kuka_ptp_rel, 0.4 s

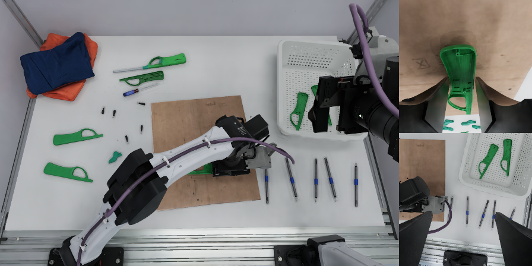R joints 7 73 103 -74 1 0, 276 -272 360, 71 7 -70, 10 -99 0, 90. L joints -57 136 116 -67 3 31, 254 -51 30, -3 -7 -100, -100 -3 3, 32. Camera 10 10 870, 39 -2 -92, -1 -100 1

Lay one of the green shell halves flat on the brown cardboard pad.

L: PTP_REL {A1 -0.06, A2 -0.13, A3 -0.37, A4 0.29, A5 -0.17, A6 0.13}
L: GRIP(20.8)
